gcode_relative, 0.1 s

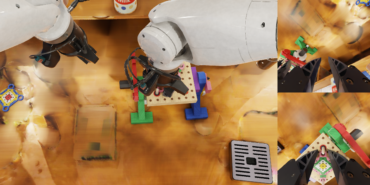R 397 -34 153, 2 -1 -100, 67 74 1, 31. L 465 164 220, 21 -17 -96, 67 74 1, 31. Camera 94 39 784, 42 -1 -91, -4 -100 0

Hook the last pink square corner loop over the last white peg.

T1 G91 G1 X0.0 Y0.0 Z0.0 A0.0 B0.0 C0.0 S0.0
T2 G91 G1 X0.0 Y0.0 Z0.0 A0.0 B0.0 C0.0 S31.2
